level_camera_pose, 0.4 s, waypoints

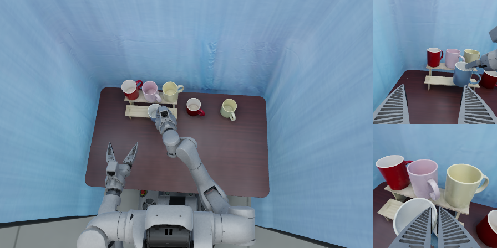R -122 1249 488, -22 63 74, 96 1 27, 12. L -294 1189 276, 2 38 93, 100 -3 -1, 119. Camera 1412, 1 95 31, 100 -1 0
R469812372478563574596501527012 L426797319502538593600497499119

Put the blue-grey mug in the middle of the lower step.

R463814375477565572596502528000
